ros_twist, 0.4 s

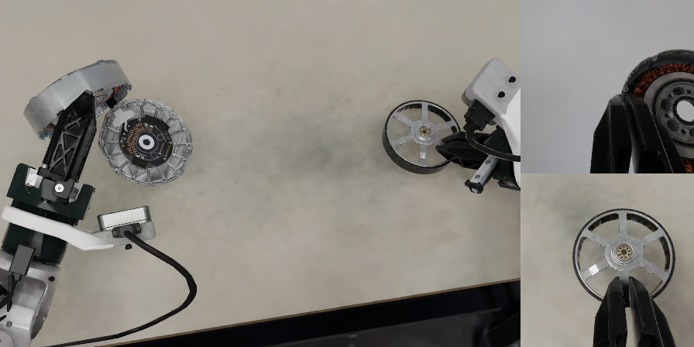R 371 -208 72, 54 56 -63, 71 -70 -1, 7. L 367 143 229, 87 -40 29, 38 15 -91, 3. Camera 70 30 692, 43 -5 -90, -11 -99 0

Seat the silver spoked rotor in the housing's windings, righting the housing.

right_twist: {linear: {x: 0.001, y: -0.001, z: 0.000}, angular: {x: -0.01, y: 0.00, z: 0.00}}
right_gripper: {position: 0.000}
left_twist: {linear: {x: 0.007, y: -0.021, z: -0.032}, angular: {x: -0.46, y: 0.54, z: -0.08}}
left_gripper: {position: 0.000}
